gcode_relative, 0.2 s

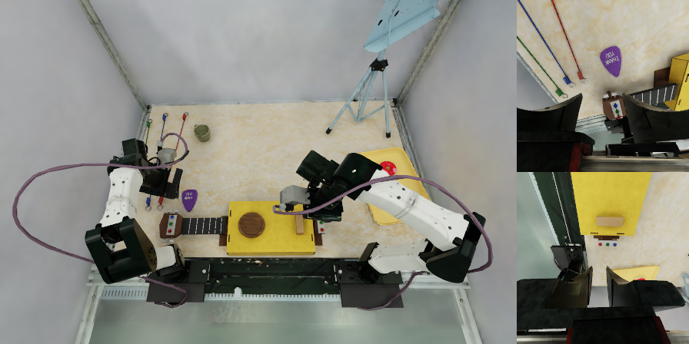R 121 -154 211, -1 20 -98, 100 0 -1, 27. L 238 357 122, 32 -14 -94, -27 -96 5, 81. Camera -162 0 960, 50 4 -87, 1 -100 -4

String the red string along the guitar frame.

T1 G91 G1 X0.0 Y0.0 Z0.0 A0.0 B0.0 C0.0 S25.8
T2 G91 G1 X3.3 Y9.4 Z-10.4 A0.4 B1.1 C2.3 S61.7
